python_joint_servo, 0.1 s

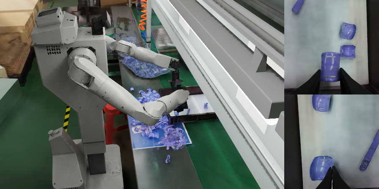R joints -59 -28 84 74 -19 -36 49, 617 19 62, 1 38 -92, 100 -3 0, 2. L joints 49 43 -62 -74 -1 18 71, 644 215 98, -1 -37 -93, -100 4 0, 27. Camera 138 -1529 1304, 11 82 -56, 99 -14 0
right.servo_j([-1.029, -0.482, 1.472, 1.294, -0.327, -0.626, 0.853])
right.gripper.move(0.002)
left.servo_j([0.851, 0.758, -1.082, -1.299, -0.018, 0.314, 1.236])
left.gripper.move(0.027)

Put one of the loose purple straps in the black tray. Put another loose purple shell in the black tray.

right.servo_j([-1.019, -0.468, 1.483, 1.272, -0.317, -0.608, 0.848])
right.gripper.move(0.000)
left.servo_j([0.831, 0.733, -1.082, -1.253, -0.018, 0.311, 1.202])
left.gripper.move(0.012)
